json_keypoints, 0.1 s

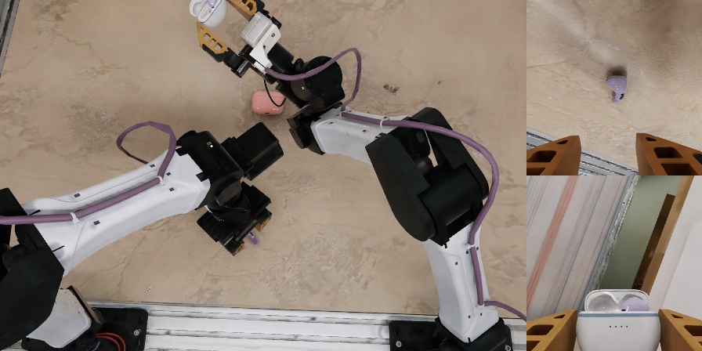R 453 101 245, 45 79 42, 72 -60 35, 49. L 159 40 57, -23 -24 -94, 74 -67 -1, 31. Camera 18 16 802, 31 0 -95, 4 -100 1
{"right": {"points": [399.2, 5.8, 195.2, 428.3, 121.2, 233.1, 478.4, 79.9, 257.0]}, "left": {"points": [186.9, 69.4, 169.9, 177.8, 22.8, 56.7, 139.9, 57.3, 57.2]}}

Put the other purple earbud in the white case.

{"right": {"points": [399.2, 5.8, 195.1, 430.9, 119.1, 234.3, 475.9, 82.0, 255.7]}, "left": {"points": [192.1, 69.9, 161.0, 183.2, 22.7, 48.0, 145.0, 57.5, 48.3]}}
